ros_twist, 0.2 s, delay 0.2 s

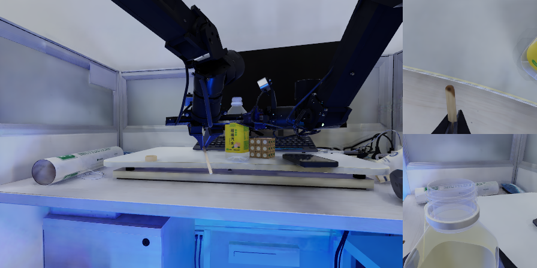R 556 -121 166, 37 93 0, 93 -37 0, 61. L 483 -26 103, 64 6 -77, 13 -99 4, 4. Camera -27 -11 145, 100 -2 -3, -2 -100 -1

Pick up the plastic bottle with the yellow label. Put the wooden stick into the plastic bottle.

right_twist: {linear: {x: 0.000, y: 0.000, z: 0.000}, angular: {x: 0.00, y: 0.00, z: 0.00}}
right_gripper: {position: 0.055}
left_twist: {linear: {x: -0.006, y: 0.023, z: 0.113}, angular: {x: -0.07, y: -0.40, z: -0.33}}
left_gripper: {position: 0.000}
